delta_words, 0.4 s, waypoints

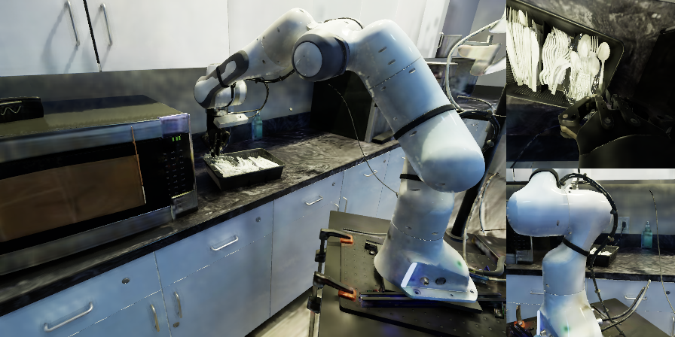R -157 383 1011, -10 99 5, -73 -4 -68, 19. Camera 511, 0 41 91, 100 0 0

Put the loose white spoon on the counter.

R right 3 down 53 near 6 cw 3 open 1
